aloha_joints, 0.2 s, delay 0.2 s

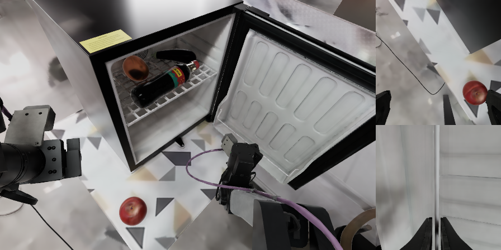R joints -15 88 23 45 33 -77, 334 -334 141, 62 -73 -28, 16 -24 96, 7. L joints 14 73 91 -79 5 12, 272 202 319, 49 3 -87, 2 -100 -2, 90. Camera 53 -3 697, 58 -18 -80, -18 -98 8
[0.241, 1.278, 1.591, -1.377, 0.088, 0.205, 1.00, -0.258, 1.532, 0.399, 0.787, 0.581, -1.346, 0.08]

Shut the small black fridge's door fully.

[0.241, 1.278, 1.591, -1.377, 0.088, 0.205, 1.00, -0.262, 1.540, 0.393, 0.824, 0.575, -1.357, 0.31]
